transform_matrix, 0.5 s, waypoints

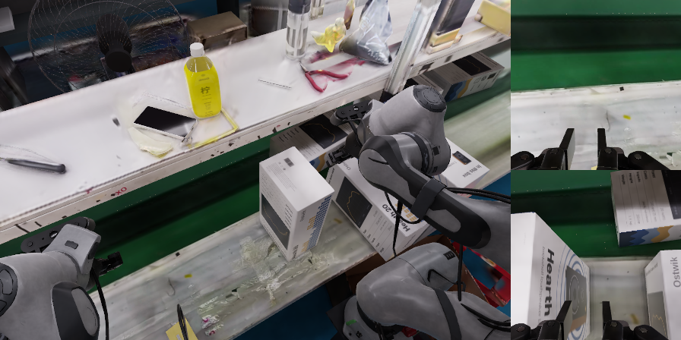R 351 -365 366, 41 9 -91, -1 -99 -10, 31. L 360 287 356, 40 -17 -90, -11 -99 14, 24. Camera -44 119 1067, 54 -30 -79, -49 -87 0
right matrix: 0.912 -0.012 0.410 0.351 -0.053 -0.995 0.089 -0.365 0.406 -0.103 -0.908 0.366; gripper: 0.031
left matrix: 0.908 -0.106 0.405 0.360 -0.041 -0.985 -0.168 0.287 0.417 0.136 -0.899 0.356; gripper: 0.024

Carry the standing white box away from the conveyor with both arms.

right matrix: 0.949 0.009 0.316 0.357 -0.056 -0.979 0.196 -0.362 0.311 -0.204 -0.928 0.357; gripper: 0.000
left matrix: 0.925 -0.172 0.340 0.380 -0.064 -0.949 -0.308 0.216 0.376 0.263 -0.889 0.345; gripper: 0.000
